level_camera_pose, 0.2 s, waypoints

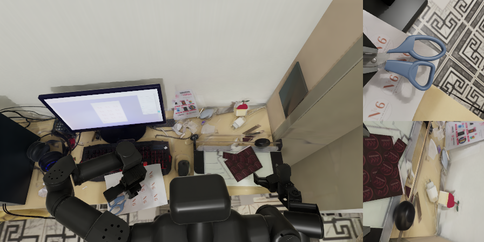R 361 1014 247, -24 60 76, 95 -2 31, 107. L -273 1090 145, -29 93 -24, -63 0 77, 20. Camera 1166, -2 90 44, 100 2 0
R590754312476560576595498531107 L432772286471593476437500577020

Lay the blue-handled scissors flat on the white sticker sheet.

L432775286467593481450500587006
